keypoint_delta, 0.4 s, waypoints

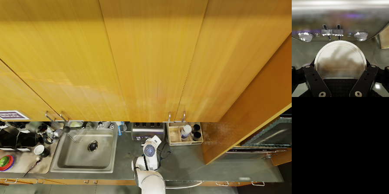R -3 1243 405, 1 90 43, 100 1 -4, 77. Camera 1553, -3 82 58, 100 3 0

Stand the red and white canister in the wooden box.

R563434494561497512478495498
